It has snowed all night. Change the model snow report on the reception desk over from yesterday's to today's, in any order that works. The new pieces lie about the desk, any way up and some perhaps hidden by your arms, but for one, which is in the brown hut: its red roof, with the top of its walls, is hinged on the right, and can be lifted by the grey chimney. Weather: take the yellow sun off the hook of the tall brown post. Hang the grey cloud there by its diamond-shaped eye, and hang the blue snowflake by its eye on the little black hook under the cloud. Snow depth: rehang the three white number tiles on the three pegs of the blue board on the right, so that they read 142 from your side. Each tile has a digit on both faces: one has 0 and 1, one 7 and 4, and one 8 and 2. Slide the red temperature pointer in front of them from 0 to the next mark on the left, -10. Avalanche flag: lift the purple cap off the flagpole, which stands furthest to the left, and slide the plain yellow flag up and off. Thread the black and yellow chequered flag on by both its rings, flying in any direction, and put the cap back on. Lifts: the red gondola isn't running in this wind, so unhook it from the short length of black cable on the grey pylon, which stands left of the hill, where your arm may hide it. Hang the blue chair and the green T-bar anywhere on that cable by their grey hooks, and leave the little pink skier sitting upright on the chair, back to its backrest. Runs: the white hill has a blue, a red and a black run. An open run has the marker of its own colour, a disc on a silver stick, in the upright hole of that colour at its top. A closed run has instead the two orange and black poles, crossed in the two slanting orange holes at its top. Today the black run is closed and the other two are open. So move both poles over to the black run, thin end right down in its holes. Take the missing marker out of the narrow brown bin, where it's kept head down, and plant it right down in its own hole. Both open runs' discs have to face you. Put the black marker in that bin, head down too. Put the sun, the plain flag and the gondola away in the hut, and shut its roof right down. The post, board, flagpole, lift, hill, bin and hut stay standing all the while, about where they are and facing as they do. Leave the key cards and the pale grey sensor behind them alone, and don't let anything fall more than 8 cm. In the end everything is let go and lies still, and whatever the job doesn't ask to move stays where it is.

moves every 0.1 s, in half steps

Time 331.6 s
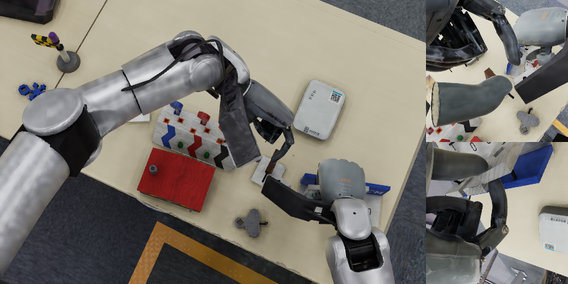C574 R559782306500599485481514597003e575747214 L527738310488572432401484500020e447709313

R495498491513498499500
R494498494
R496494500
R497494502
R497494502
R495494503
R495494503
R495494503
R495494503
R495494503
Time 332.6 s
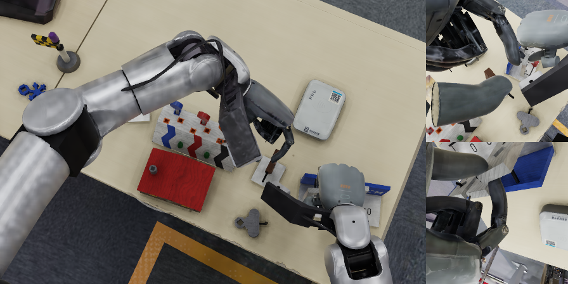C574 R559783305501599489480511597003e575748211 L527738310488572432401484500020e447709313

R497496502
R497498502
hold
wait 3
R500500496
R500500493499498498500
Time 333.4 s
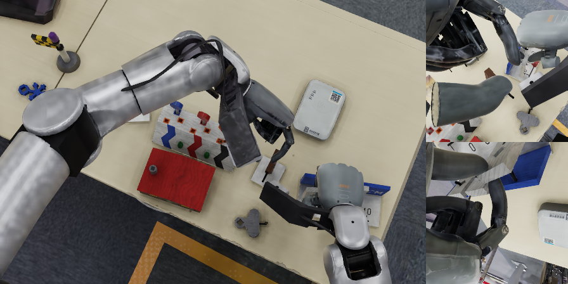C574 R558782305501599490480510597003e575748211 L527738310488572432401484500020e447709313

R502502499491498501500
R504502507484498501500
R504498514482500502500
R503496517483500503500
R502496518488500503500
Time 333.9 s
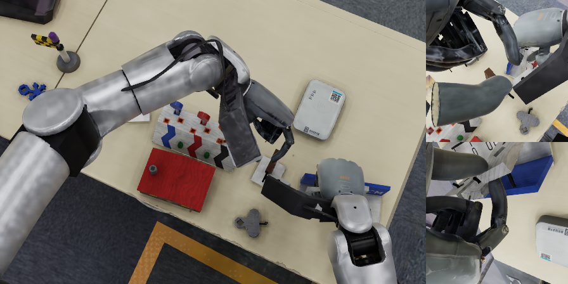C574 R558784306500597476478524595003e575745216 L527738310488572432401484500020e447709313

R502496518492500502500
R500498512
R502500511502500499500
R502500511506500499500
R501502509507500500500
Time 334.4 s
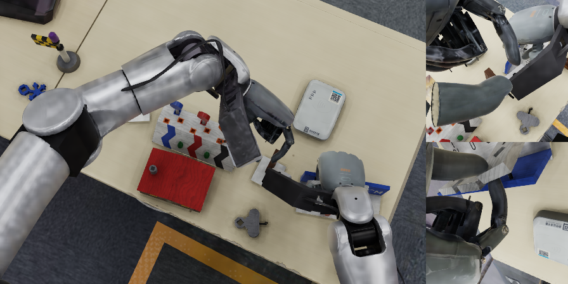C574 R559783309499597476478523595003e574744219 L527738310488572432401484500020e447709313

R501502506513500499500
R501502502517500497500
R501504497517500497500
R503504498517500497500
R503508498518500498500
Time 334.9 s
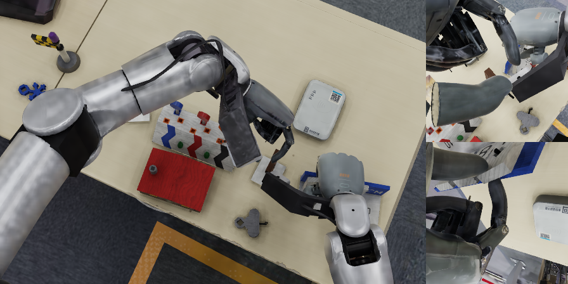C574 R559783310502600492479508597003e574746216 L527738310488572432401484500020e447709313

R502510496518500498500
R501510494508500498500
R501508494
R502504499
R502504499
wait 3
R501502497500500500514
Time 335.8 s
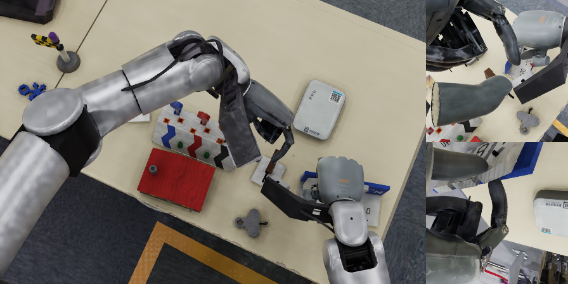C574 R559784310503600498479502598003e574747214 L527738310488572432401484500020e447709313

R501500497500500500512
R499500498500500500506
hold
hold
hold
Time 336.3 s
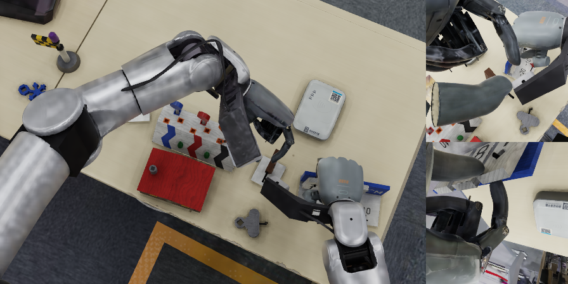C574 R559784310503600498479503598009e574747213 L527738310488572432401484500020e447709313

R500500496500500500508
R499500494500500500508
R500484496500500500505
R499468498
R501458502
